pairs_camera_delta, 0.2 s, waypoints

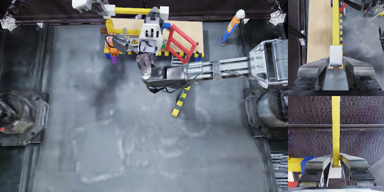R 31 -253 634, 5 -94 33, 1 -33 -94, 11. L -116 -263 633, 49 30 82, -5 95 -31, 21. Camera 787, 0 -31 -95

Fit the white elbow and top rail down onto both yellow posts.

R: position x=-8 y=+0 z=+0 grip=-11 | L: position x=+0 y=+0 z=+0 rotation rx=-0.7 ry=-0.1 rz=-0.5 grip=-21
